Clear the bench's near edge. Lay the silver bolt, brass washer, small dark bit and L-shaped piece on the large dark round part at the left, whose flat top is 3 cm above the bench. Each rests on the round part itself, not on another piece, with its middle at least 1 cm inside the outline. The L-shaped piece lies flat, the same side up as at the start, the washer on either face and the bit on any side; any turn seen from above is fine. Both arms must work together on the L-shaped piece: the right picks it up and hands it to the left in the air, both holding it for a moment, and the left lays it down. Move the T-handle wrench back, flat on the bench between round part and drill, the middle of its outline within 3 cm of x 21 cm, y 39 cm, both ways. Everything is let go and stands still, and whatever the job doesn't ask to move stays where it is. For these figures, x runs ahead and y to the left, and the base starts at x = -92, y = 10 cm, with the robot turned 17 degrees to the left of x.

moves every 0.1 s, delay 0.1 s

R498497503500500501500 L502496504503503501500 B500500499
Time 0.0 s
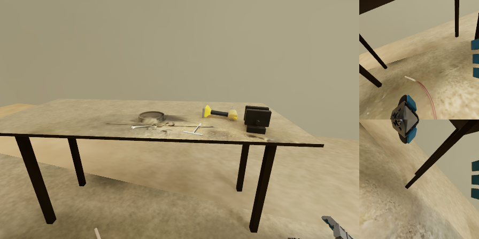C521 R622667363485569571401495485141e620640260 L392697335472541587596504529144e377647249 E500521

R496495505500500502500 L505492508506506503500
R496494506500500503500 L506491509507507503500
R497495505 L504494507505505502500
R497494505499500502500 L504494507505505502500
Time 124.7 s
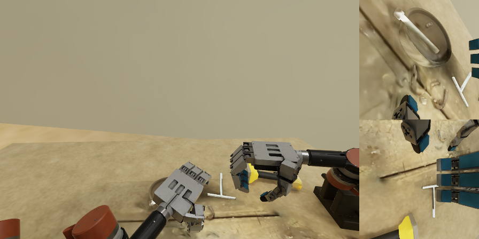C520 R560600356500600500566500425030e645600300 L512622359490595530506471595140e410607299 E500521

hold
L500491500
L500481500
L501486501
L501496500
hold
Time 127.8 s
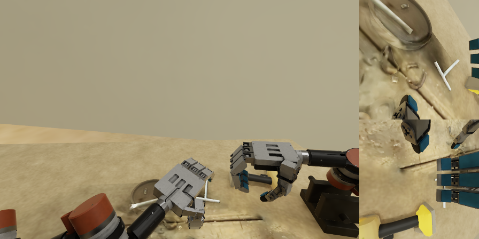C521 R557597353500600500566500425030e642598298 L510614355492596529513473595140e404600298 E500521

L500502503496515501500
L500501503496514501500
L500501504497514501500e485473511
L500500503499508500500e492487505
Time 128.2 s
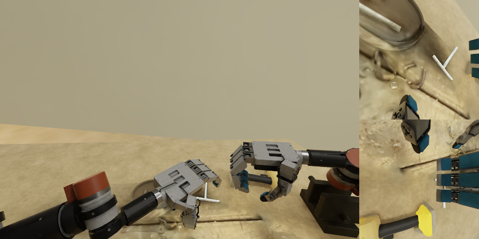C521 R557597353500600500566500425030e642598298 L511615356497597524536478591140e395588305 E500521

L500501503498507500500
L502502500497511501500
L500500503498509501500
L500500503499508501500
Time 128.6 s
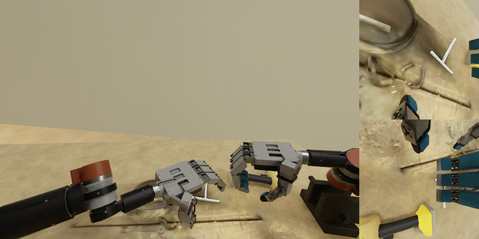C521 R557597353500600500566500425030e642597298 L511616356500598520548482586140e393577308 E500521

L501501502498509501500
R500498499 L501499501497511501500
L500499502499507502500
R500503500 L500500502499507502500
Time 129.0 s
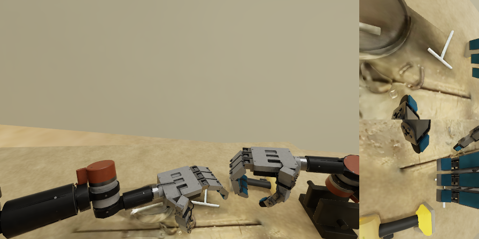C520 R557605357500600500566500425030e642604300 L512625360503598517559484580141e396578312 E500521

R500506500 L501501500498509501500
R500506500 L501501502499509501500
R500504500 L501500501498506500500
R500502500 L502499501498506500500
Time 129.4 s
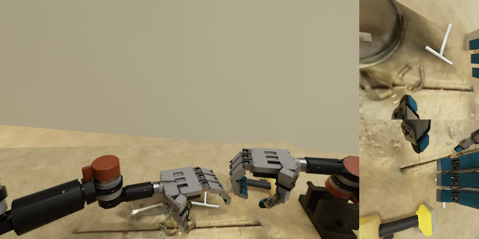C521 R558607353500600500565500424030e642605295 L513627357504599514569487571141e401578310 E500521

L502500501498509501500
L503500500497510500500e535502491
L502500500498505500500e523505493
L502499499
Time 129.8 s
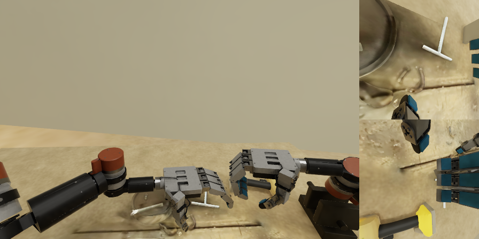C521 R558607353500600500565500424030e642605295 L514628358504599511577490562142e410578308 E500521

hold
hold
hold
L500501500
L500502500
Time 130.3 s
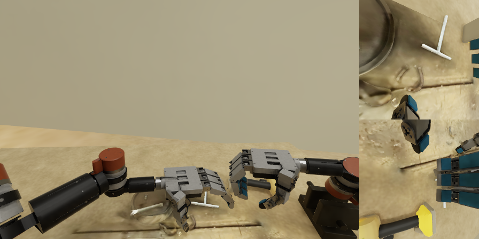C521 R558607353500600500565500424030e642605295 L514628358505599510577490562142e411579307 E500521

L500502500
L500502500
Le499512499
L500501499e498514499
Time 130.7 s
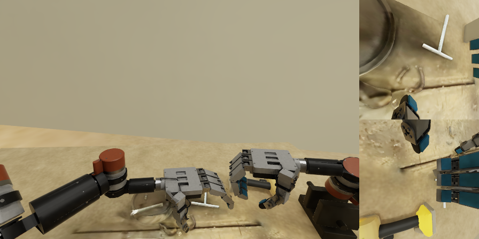C521 R558607353500600500565500424030e642605295 L514629357504599510578490562142e412579307 E500521

L500502501
L500503500
hold
L500502500e502511498
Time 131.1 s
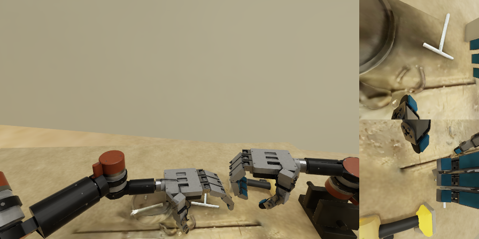C521 R558607353500600500565500424030e642605295 L514630357505599510578490562142e411583307 E500521

L500502500e503512497
L500502500
L500502500
hold
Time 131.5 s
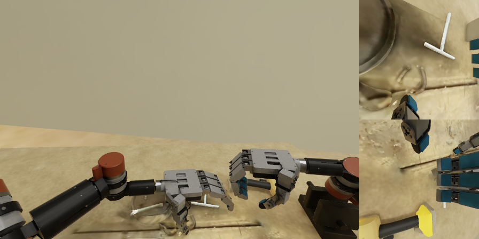C521 R558607353500600500565500424030e642605295 L514631358505599510577490562142e411586306 E500521

L500500499e503508497
L499501499e502511497
L499502500
L499502499
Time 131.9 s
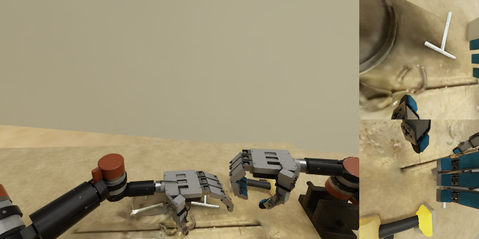C521 R558607353500600500565500424030e642605295 L514631357505599510578490562142e411588306 E500521

hold
L498500500500501500500
L498500499e501508498
L500500500
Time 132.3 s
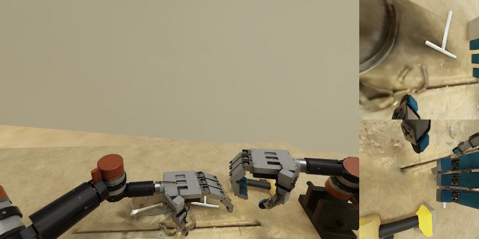C521 R558607353500600500565500424030e642605295 L513632357505599510578490562141e411589306 E500521

L500500500
L499499500
hold
hold
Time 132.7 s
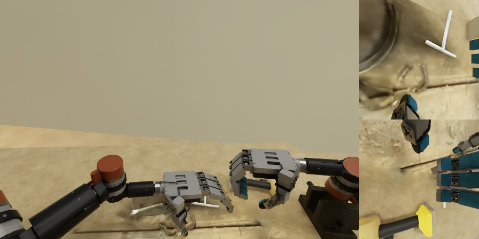C521 R558607353500600500565500424030e642605295 L513632356505599510578490562141e411591305 E500521

hold
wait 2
L500498500
L499498500500501501500
L498498499
